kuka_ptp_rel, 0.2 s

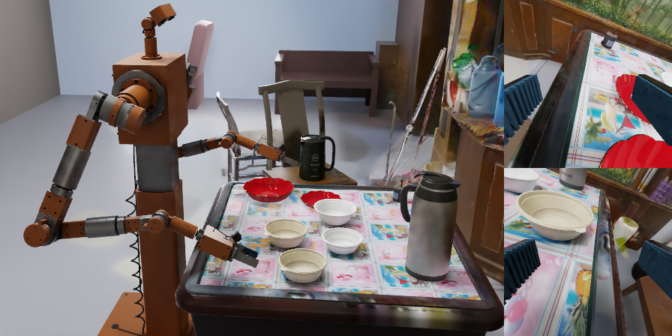R joints 68 -70 -85 -118 12 30 -8, 376 -391 86, 92 0 -40, 12 -95 28, 88. L joints -66 -93 100 -131 14 39 -25, 468 381 109, 93 -3 -37, 9 -95 30, 79. Camera 518 -1777 871, -10 93 -34, 99 10 0

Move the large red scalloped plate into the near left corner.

R: PTP_REL {A1 -0.02, A2 0.13, A3 -0.04, A4 0.34, A5 0.04, A6 -0.30, A7 0.03}
L: PTP_REL {A1 -0.91, A2 5.68, A3 0.48, A4 -4.90, A5 -6.49, A6 11.33, A7 -2.15}
L: GRIP(37.4)
